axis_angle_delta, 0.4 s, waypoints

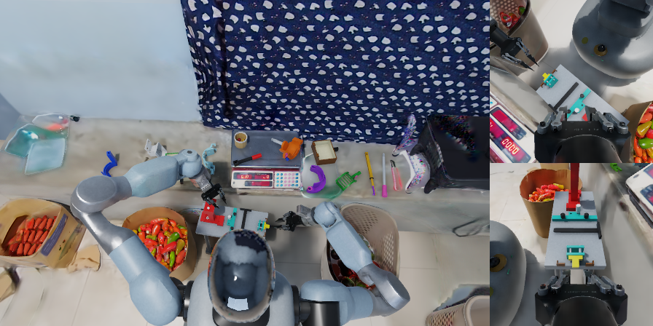R 400 -142 -27, 8 63 -77, 99 -12 1, 24. L 420 110 143, -15 -36 -92, -56 80 -22, 35. Camera -88 -12 1334, 52 2 -85, 4 -100 0

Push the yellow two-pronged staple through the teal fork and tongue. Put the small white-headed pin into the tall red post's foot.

right position: -0.1 0.0 -0.1; rotation: -0.63 0.38 -0.68 0.2; gripper: 2.6
left position: -0.7 -1.2 -0.3; rotation: -0.39 0.23 0.89 17.0; gripper: 3.4
